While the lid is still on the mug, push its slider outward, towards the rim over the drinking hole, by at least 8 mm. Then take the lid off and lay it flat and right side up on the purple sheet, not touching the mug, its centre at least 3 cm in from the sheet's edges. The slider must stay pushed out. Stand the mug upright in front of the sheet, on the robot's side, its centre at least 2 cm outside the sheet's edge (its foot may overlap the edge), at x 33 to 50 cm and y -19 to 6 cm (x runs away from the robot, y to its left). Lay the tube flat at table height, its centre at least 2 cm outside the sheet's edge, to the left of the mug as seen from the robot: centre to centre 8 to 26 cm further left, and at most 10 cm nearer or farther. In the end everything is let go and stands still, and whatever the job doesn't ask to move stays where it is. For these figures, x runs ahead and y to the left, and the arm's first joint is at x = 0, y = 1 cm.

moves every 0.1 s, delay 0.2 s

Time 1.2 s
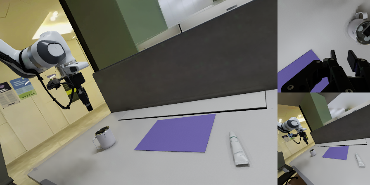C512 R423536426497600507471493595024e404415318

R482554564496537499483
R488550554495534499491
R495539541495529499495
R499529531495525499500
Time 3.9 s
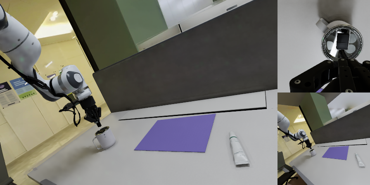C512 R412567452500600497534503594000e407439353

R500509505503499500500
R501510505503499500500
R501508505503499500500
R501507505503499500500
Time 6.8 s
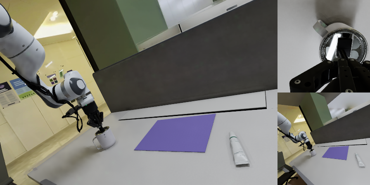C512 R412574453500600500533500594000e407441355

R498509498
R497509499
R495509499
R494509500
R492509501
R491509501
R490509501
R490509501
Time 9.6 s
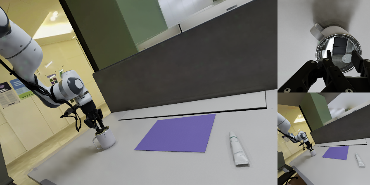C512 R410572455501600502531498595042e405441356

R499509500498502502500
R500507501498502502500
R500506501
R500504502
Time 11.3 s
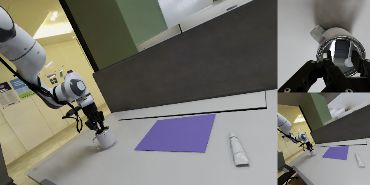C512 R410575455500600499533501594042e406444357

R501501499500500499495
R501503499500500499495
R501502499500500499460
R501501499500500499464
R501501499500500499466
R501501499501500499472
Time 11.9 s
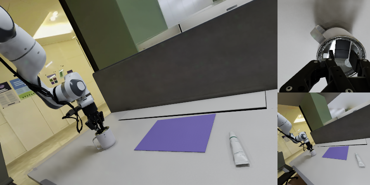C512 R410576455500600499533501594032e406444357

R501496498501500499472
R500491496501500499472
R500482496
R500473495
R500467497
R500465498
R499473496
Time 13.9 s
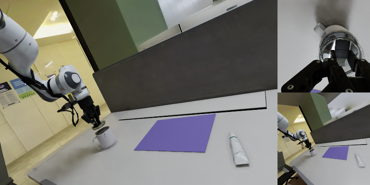C512 R410565454500600500533500594029e405438353

R502501502
R502501502
R501501502
R500501502
R500501502
R500501502
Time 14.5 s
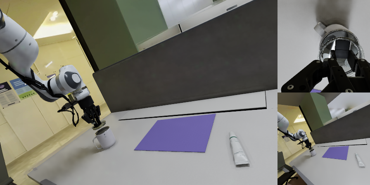C512 R410565454500600500533500594029e405438353

R510500497
R520500492
R540500482
R555499473
R570497464
R578496459
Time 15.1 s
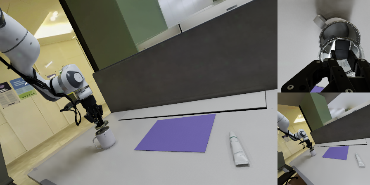C512 R416566452501600499533501595029e407437352

R579496456
R577497456
R574503457
R573508458
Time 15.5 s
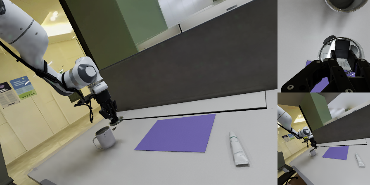C512 R441566442501600498533501594029e414435348

R569522461
R566534464
R550550474
R536564484
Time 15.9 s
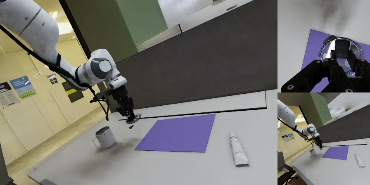C512 R465568429501600499533501594029e422434344

R518564495
R507559504
R502546509
R502535511
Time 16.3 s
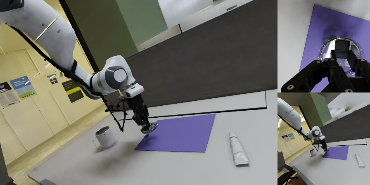C512 R476583421500600498533501594029e429440347

R502525511
R502519511
R501513509
R500509508
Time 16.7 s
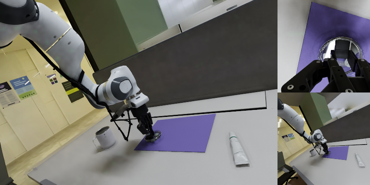C512 R476593421500600498533501594029e431447351

R499505506501500500514
R499502505501500500514
R499502505501500500514
R499502505501500500507
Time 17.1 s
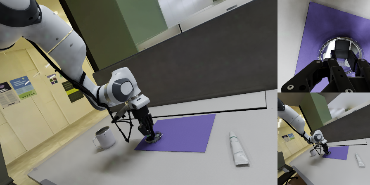C512 R476595422500600499533501594032e432448352

R499503504
R499503504
R499503504
R499503503
R499503503
R499503502
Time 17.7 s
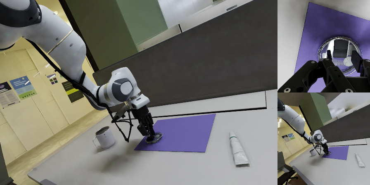C512 R476594422500600499533501594042e432448352

R500502502
hold
hold
hold
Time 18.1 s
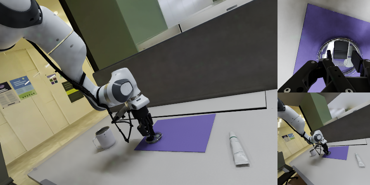C512 R476595423500600499533501595042e432448352

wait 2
R500490499
R500481498
R498461497500499501500
R497443495500497501500
R483428496499493501500
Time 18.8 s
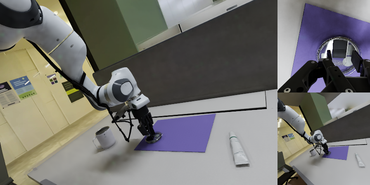C512 R477594424501600500533500594042e431448352

R468420495498489502500
R447429499497485502500
R432442502497482501500
R422461506496480500500
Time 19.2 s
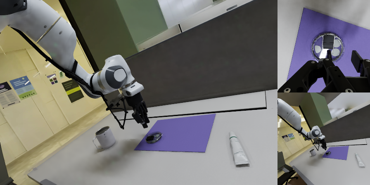C512 R474577428501600503528497596042e428440347

R418476508496478499500
R420487509496477499500
R424493510496476498500
R429496511496477498500
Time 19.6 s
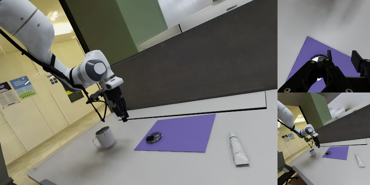C512 R451565436499600503511497599042e419432343

R432498512496477498500
R442498511496479497500
R452499510496480497500
R468500508497482497500
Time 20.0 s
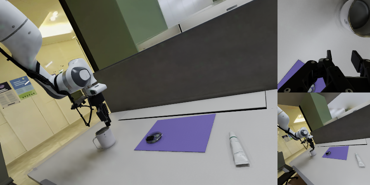C512 R427565442498600503489497599042e412431345

R479501506497484497500
R493502502497489498500
R501501498497493498500
R505500496496495498500
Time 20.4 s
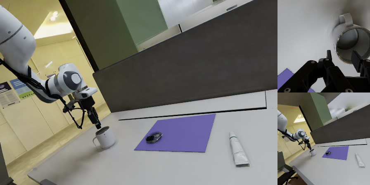C512 R414565446498600503474497597042e408432347

R505500495496496497500
R505499495497497497500
R505499495497497497500
R504499496497498498500
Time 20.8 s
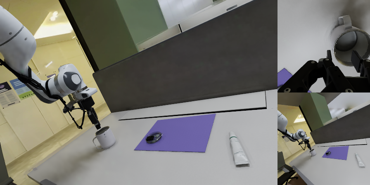C512 R413565446498600502472497596042e408433347

R503499497
R502499499
hold
hold
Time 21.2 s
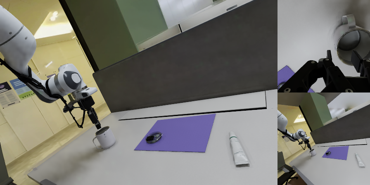C512 R414565445500600500470500595042e408433347

hold
hold
hold
hold
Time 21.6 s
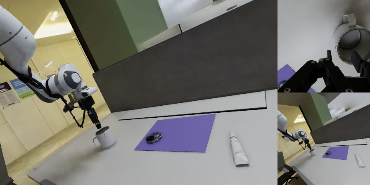C512 R414565445500600499470501595042e408433347

hold
R500510500
R500520500
R500528500
R500530503
R500527505
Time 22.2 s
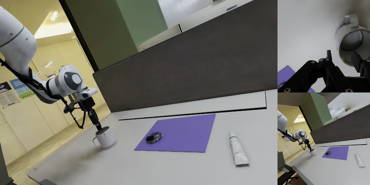C512 R414567444500600498470502595042e408434348

R500521506503500500500
R500516507503500500500
R500512507503500500500
R500511506503500500500
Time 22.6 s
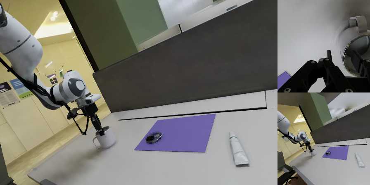C512 R414575443500600497469503595042e408437352

R500511506503500500500
R500509506503500499500
R500508506503500499500
R500507505503500500500
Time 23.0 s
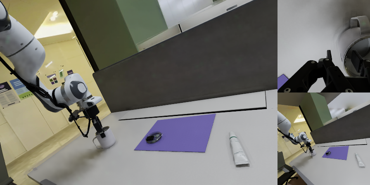C512 R414578443500600497469503595042e409439353

R500505505503501500500
R500504505503501500500
R500502505503501500500
R500501505503501500500
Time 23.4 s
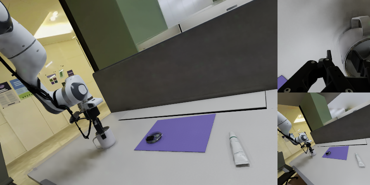C512 R414580444500600497469503595042e409440354

R500501505503501500500
R499501505503501500500
R499501503
hold
